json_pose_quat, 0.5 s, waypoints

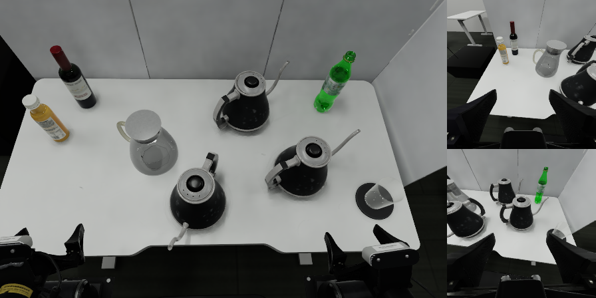R 109 -287 243, 86 13 -49, 16 -99 1, 99. L 113 316 235, 83 7 -55, 8 -100 1, 100. Camera -3 2 850, 45 -4 -89, 0 -100 4
{"right": {"position": [0.109, -0.287, 0.243], "rotation": [0.037, -0.861, -0.071, -0.502], "gripper": 0.099}, "left": {"position": [0.113, 0.316, 0.235], "rotation": [0.017, -0.880, -0.038, -0.473], "gripper": 0.100}}

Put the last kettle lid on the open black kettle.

{"right": {"position": [0.108, -0.290, 0.239], "rotation": [0.030, -0.868, -0.066, -0.491]}, "left": {"position": [0.113, 0.316, 0.234], "gripper": 0.101}}
